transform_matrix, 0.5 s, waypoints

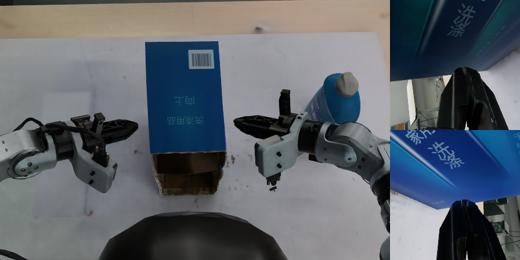R 335 -59 122, 34 84 -43, 64 12 76, 0. L 323 117 122, 40 -79 -46, -42 29 -86, 0. Camera 80 10 784, 34 1 -94, 2 -100 0
right matrix: -0.685 0.643 0.342 0.335 0.534 0.125 0.836 -0.059 0.495 0.756 -0.429 0.122; gripper: 0.000
left matrix: -0.813 -0.422 0.402 0.323 -0.541 0.288 -0.790 0.117 0.217 -0.860 -0.462 0.122; gripper: 0.000

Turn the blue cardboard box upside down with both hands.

right matrix: -0.619 0.708 0.342 0.342 0.534 0.059 0.844 -0.056 0.577 0.704 -0.414 0.126
left matrix: -0.775 -0.500 0.385 0.327 -0.551 0.236 -0.801 0.114 0.310 -0.833 -0.459 0.125
